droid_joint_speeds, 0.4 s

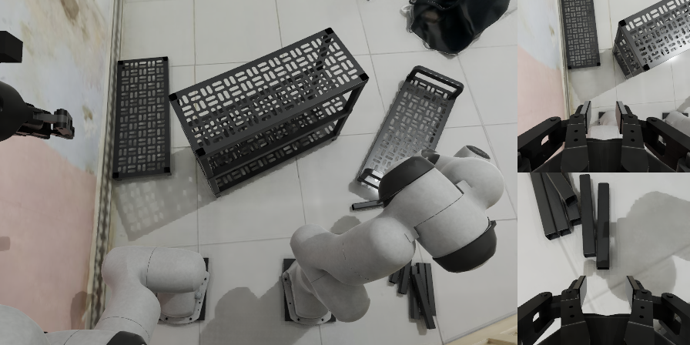R joints -58 15 1 -133 -19 121 115, 175 -592 83, -45 20 -87, 40 92 0, 45. L joints -3 -45 7 -86 5 57 -40, 180 279 747, 28 0 -96, 1 -100 0, 30. Camera -50 -39 1190, 35 0 -94, 1 -100 1

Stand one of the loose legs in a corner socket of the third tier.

[-0.02, 0.08, -0.03, -0.08, -0.06, 0.16, 0.04, 0.47, 0.00, 0.00, 0.00, 0.00, 0.00, 0.00, 0.00, 0.65]
